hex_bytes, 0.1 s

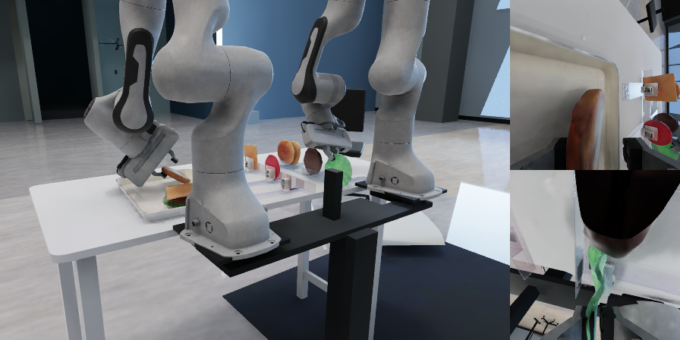R 256 266 1191, 24 76 -61, 79 21 57, 5. L -267 285 1134, 64 67 37, 58 -74 34, 44. Camera 349, 0 25 97, 100 0 0

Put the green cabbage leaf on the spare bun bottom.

800800800800800800FCC7FE7F97FB800800800000
